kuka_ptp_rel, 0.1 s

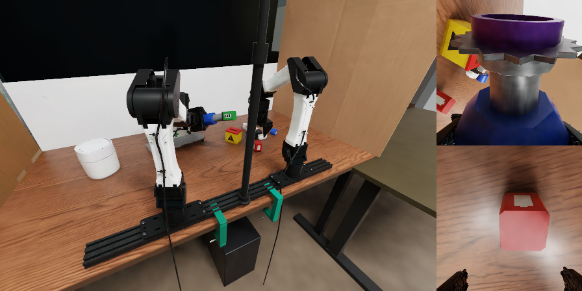R joints -5 91 60 -60 -2 8, 261 -264 96, -2 3 -100, -22 -98 -2, 62. L joints -24 86 43 20 32 -98, 347 -4 203, 49 -80 -34, 46 -9 88, 54. Camera -386 284 528, 77 -37 -51, -43 -90 0

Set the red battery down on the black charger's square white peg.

R: PTP_REL {A1 0.15, A2 0.53, A3 -1.50, A4 2.92, A5 0.07, A6 0.13}
L: GRIP(41.4)
